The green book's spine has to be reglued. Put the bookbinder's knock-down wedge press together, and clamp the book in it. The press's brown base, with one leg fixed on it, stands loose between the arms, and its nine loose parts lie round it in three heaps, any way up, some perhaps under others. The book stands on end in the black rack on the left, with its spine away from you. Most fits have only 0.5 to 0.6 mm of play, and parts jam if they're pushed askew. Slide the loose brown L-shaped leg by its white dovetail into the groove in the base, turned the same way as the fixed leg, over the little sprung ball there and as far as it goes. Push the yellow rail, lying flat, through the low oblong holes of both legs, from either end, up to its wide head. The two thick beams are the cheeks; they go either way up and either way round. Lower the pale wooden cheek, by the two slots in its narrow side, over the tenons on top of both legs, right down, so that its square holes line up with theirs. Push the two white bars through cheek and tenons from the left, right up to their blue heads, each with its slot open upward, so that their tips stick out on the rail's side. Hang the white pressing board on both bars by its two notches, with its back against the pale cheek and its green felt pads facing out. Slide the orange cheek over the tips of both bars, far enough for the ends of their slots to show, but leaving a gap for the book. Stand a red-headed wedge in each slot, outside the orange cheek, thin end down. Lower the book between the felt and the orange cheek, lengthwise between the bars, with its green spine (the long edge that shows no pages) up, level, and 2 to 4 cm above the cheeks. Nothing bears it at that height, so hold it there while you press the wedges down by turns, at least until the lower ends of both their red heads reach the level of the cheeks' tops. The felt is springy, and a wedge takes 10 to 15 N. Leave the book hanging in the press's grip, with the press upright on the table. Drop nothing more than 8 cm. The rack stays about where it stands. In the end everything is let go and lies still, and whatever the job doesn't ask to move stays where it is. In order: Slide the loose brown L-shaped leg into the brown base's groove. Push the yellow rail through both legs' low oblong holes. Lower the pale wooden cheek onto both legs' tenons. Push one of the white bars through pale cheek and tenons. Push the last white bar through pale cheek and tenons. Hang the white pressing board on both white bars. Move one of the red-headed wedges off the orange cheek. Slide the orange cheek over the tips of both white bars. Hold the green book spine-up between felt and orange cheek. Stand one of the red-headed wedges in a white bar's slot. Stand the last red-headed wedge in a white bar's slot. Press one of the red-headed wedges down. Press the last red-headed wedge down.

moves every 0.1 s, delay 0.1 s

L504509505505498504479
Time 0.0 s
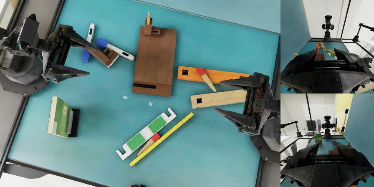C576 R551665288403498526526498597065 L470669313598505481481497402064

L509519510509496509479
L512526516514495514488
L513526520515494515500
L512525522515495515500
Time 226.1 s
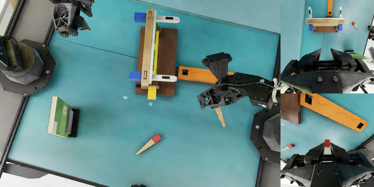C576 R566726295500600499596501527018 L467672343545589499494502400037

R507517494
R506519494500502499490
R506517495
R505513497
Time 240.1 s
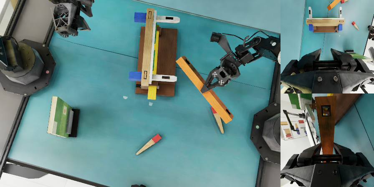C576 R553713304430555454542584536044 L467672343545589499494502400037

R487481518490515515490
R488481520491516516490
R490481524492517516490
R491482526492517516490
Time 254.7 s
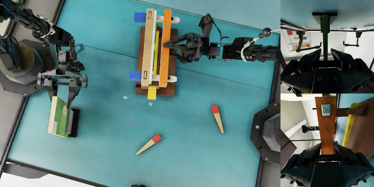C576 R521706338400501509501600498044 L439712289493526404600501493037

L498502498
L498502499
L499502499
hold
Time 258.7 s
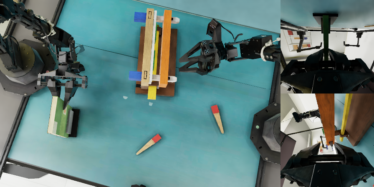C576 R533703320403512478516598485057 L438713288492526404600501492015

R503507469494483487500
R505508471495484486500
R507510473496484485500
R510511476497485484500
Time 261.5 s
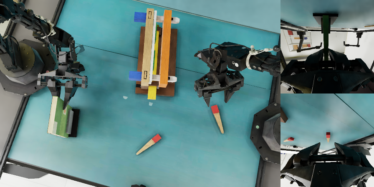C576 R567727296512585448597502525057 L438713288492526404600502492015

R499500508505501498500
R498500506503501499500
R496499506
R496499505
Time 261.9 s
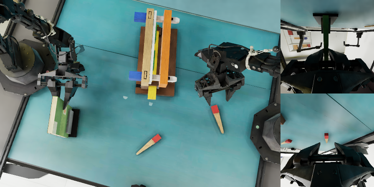C576 R568727297515586451596499526057 L438713288492526404600502492015

R496500505
R496500505
R497500504
R498500502
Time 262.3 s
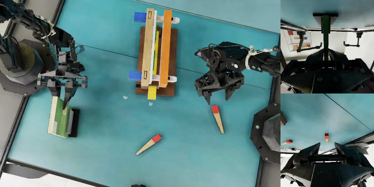C576 R568727297514586452597498526057 L438713288492526404600502492015

hold
hold
hold
hold
R501511495500501500482
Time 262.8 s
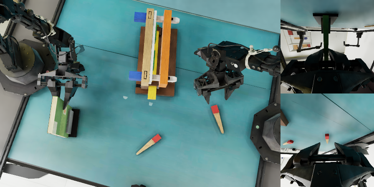C576 R567727298514587452597498525057 L438713288492526404600502492015

R503518490500500500482
R504521486499500499489
R505515487
R506513488
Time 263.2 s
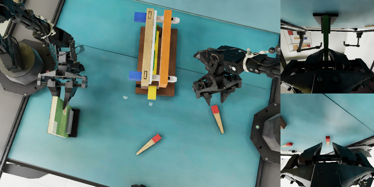C576 R567731296513587453597499524040 L438713288492526404600502492015

R506512489
R506512489
R506511490
R506510491
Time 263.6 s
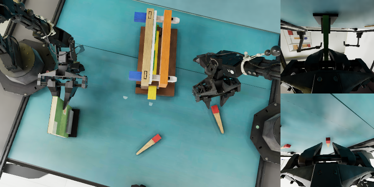C576 R567735294513587453597498524039 L438713288492526404600502492015

R506510491
R506509491
R506509491
R506507492
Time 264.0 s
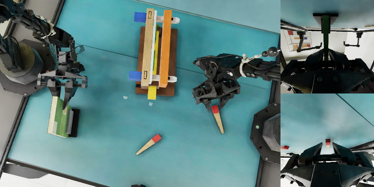C576 R568738293513587453597498524039 L438713288492526404600502492015

R505504493
R505502495
R505502495
R505502495
R505502495
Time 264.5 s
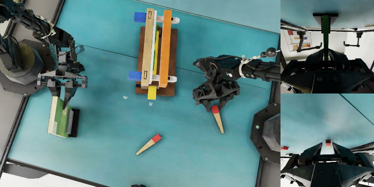C576 R568739292513587453597498524039 L438713288492526404600502492015

R504502496
R502501497
hold
hold
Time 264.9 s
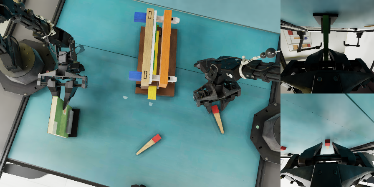C576 R569739291514587452597498525039 L438713288492526404600502492015

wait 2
R501500500500500500460
R500500500500500500460
R500500500501500500475
R500500500500500500483
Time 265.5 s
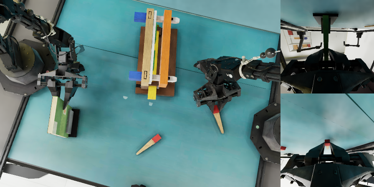C576 R569739291514587452597498525018 L438713288492526404600502492015

R500499500500500500483
R500499500500500500483
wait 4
R500489500
R500479501
R498466506503500500490
R496459512506500499490
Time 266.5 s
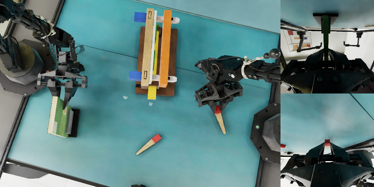C576 R569736290515586451597497525018 L438713288492526404600502492015

R493465526513500498490
R491474537519499496490
R493485530515499498490
R492487532516500498490
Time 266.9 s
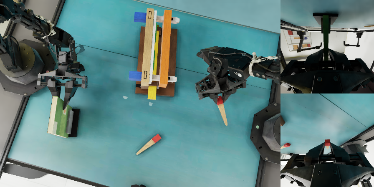C576 R569725298520591464596489524018 L438713288492526404600502492015

R490487538519501498490
R489488531516500499490
R488487532516501500490
R486484537519501500490
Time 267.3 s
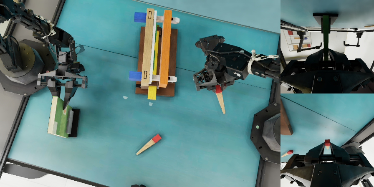C576 R567723307523595480596481521018 L438713288492526404600502492015

R487486532516501500490
R486485533517501501490
R484482537519502502490
R487485532516502501490
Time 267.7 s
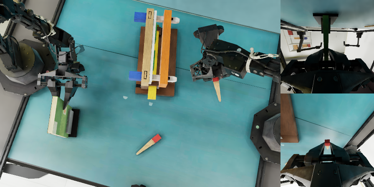C576 R564719317525597498596476515018 L438713288492526404600502492015

R485482533517501502490
R483480536519502502490
R484482531516501503490
R482479533518501503490
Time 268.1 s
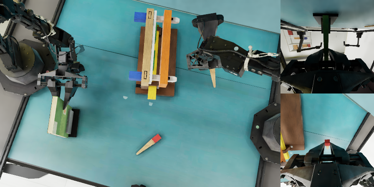C576 R561715326524596513596474509018 L438713288492526404600502492015

R479474538521502504490
R475467542524502506490
R475464542525502507490
R474461541525502508490
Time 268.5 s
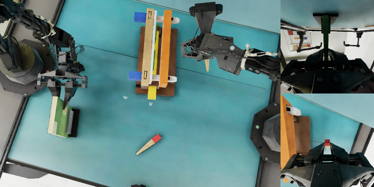C576 R555707338521591537597477500018 L438713288492526404600502492015

R474460539524502508490
R473457537524501508490
R473455536525501509490
R473453532524501511490
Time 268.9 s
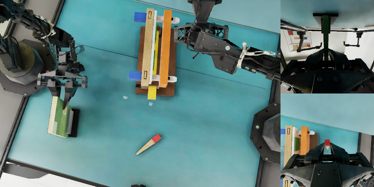C576 R547695350516579559599487492018 L438713288492526404600502492015

R472452530524500511490
R471452527524499512490
R471453526524499512490
R474468519519498510490
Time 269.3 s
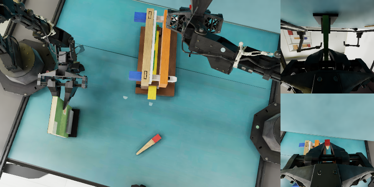C576 R539683359508563578599502489018 L438713288492526404600502492015

R480484514514499507490
R485494510510499505490
R489497506506498503490
R494498504504498502490
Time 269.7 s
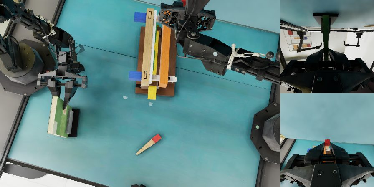C576 R533679363503552586599511490018 L438713288492526404600502492015

R496500503503499501490
R497504503
R496503502
R497501502
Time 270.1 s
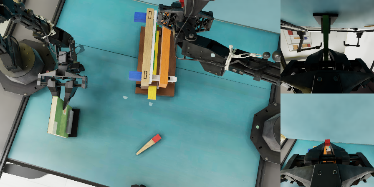C576 R532681364502551586599512490018 L438713288492526404600502492015

R497498502
R497496502
R498495502
R498495502
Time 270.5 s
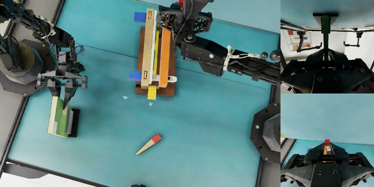C576 R532683364502551586599512490018 L438713288492526404600502492015

R498495502
R499495502
R499496501
R499497500
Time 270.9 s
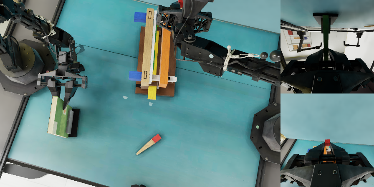C576 R532682364502550587599512491018 L438713288492526404600502492015

R499497500
R500498501
R499498500
hold
R500498500
R500498501
R499498500
hold
R500498500
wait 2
R499501500
R498505500
R497507501
R496511500
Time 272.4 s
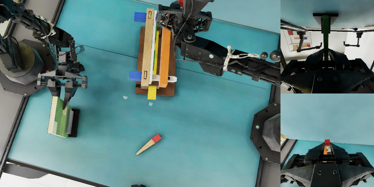C576 R531682364502549587599513491018 L438713288492526404600502492015

R497510500
R498508499
R500507500
R500506500
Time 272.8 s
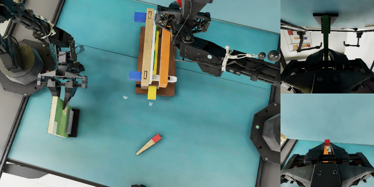C576 R531683364501549587599513491018 L438713288492526404600502492015

R500506500
R499506499
R500505500
R501504500
R500503500
R501502500
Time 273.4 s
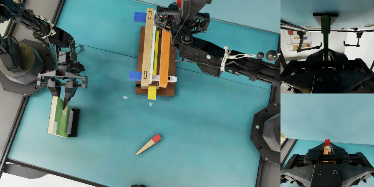C576 R530684364502549587599513491018 L438713288492526404600502492015

hold
hold
R500502499
hold
R500502500
R500502499
R500502500
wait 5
R500501500
R500501500
R500503500
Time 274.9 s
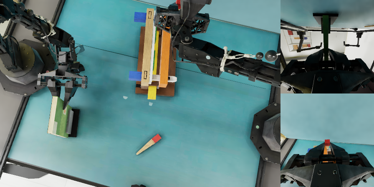C576 R530684364502549587599512491018 L438713288492526404600502492015

R500503499
R500504500
R500506500
R500505500
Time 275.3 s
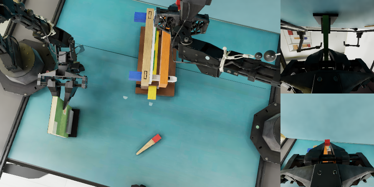C576 R530685364502549587599513491018 L438713288492526404600502492015

R500506499
R499506500
R499507500
R498507499
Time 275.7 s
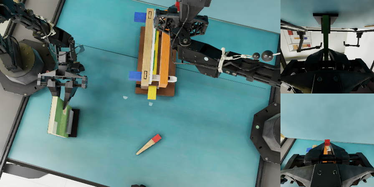C576 R530688364502549587599513491018 L438713288492526404600502492015

R499508500
R499507499
R499508500
R499505500
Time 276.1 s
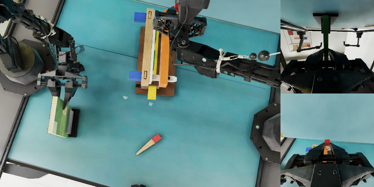C576 R530690364502549587599513491018 L438713288492526404600502492015

hold
hold
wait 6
R500499499500500500515
R501499500500500499515
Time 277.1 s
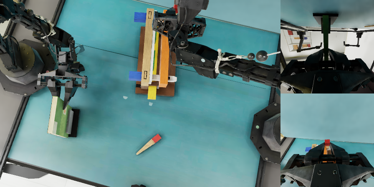C576 R529691364502549587599512491019 L438713288492526404600502492015

R500500499500500499512
hold
hold
hold
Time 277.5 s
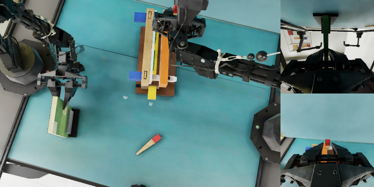C576 R529691364502549587599512491031 L438713288492526404600502492015

hold
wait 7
R500494492 L500490500
R499489483 L500480500
R498482470500499501500 L500468500
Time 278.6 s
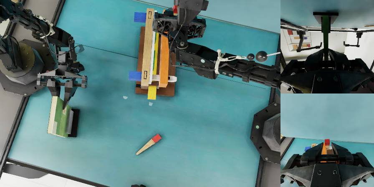C576 R530691364503549587599511491031 L438712288492526404600502492015

R498476463 L500461500
R499478470500498501500 L502468501
R501483469500494500500 L499469502
R503487466500491500500 L497467504
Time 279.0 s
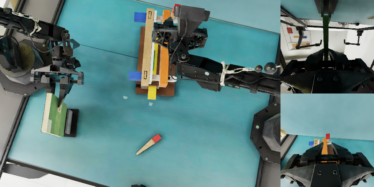C576 R529686352501550587599511493031 L437700288492526404600503492015

R503486460501489500500 L497463505
R500489470501491500500 L500474505500500497490
R503492470501490499500 L496480510503503497490
R507494468501489499500 L492482516507505498490
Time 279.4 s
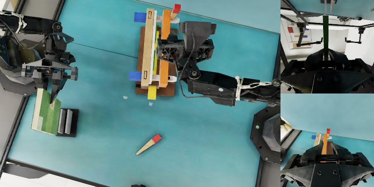C576 R529682341493549587599510503031 L435691289491526404600503492015

R508493461501486499500 L488481520509507499490
R504496471501490499500 L493487514507504499490
R506498472501489499500 L500490515508504499490
R511500469501487498500 L504491517511505500490
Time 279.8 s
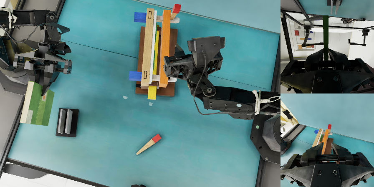C576 R532681329481549585598509517031 L430686294484534407599504484015

R512501466501485498500 L506490519512506501490
R513505463501484498500 L510491521514506500490
R515508464501483497500 L512491523515506500490
R515508468501485497500 L513492520513505500490
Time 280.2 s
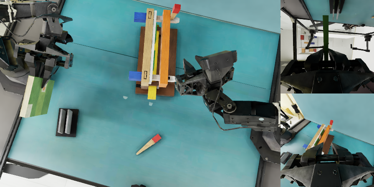C576 R537681319470549582595507531031 L430684299477545414597509478015

R517510469501484498500 L515492521514505501490
R519515468501483497500 L518491522515505500490
R516515472501485497500 L517492520514505499490
R517518473501485497500 L520491521515505499490
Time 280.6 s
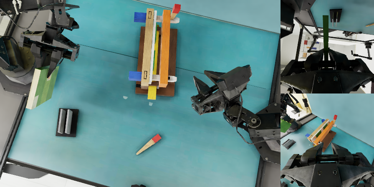C576 R544684306454549574586504551031 L434682307470559425595516474015

R520521474501484497500 L524491523517505499490
R517518478501486497500 L522492519515504498490
R509512487501491497500 L526491521516503497490
R503508495501497498500 L531489524518503497490
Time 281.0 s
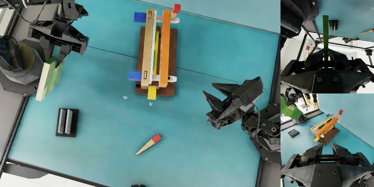C576 R550688299444549566577503563031 L440681314466570437594521473015

R501506499 L526491519515502497490
R499505499 L528490518515503496490
R499505499 L533489520517502495490
R499506499 L531489517514502495490
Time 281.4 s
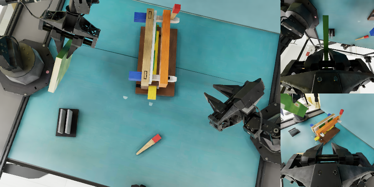C576 R551689298442549565575502566031 L449678321465581454593525474015

R499504499 L532488516515501495490
R499503499 L537487517516501494490
L534488515515501494490
L535487514515501493490
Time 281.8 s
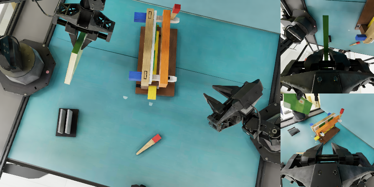C576 R551690298442549565575501566031 L459676327467589469593527477015

L539485515516500492490
L537485514515501492490
L539484513515500491490
L541483512516499491490
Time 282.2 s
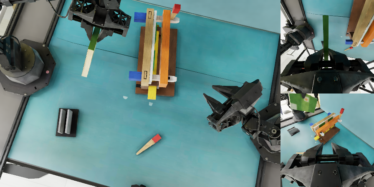C576 R551690298443549565575501566031 L471673332471594484595526480015

L541483511515499491490
L542482509514499490490
L543481508514498489490
L543480507515498488490
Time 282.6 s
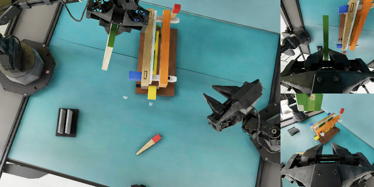C576 R551690298443549565575501566031 L482671335476597498596523485015

L544481505514498488490
L544482503513498488490
L545483501513498488490
L545486499511497488490
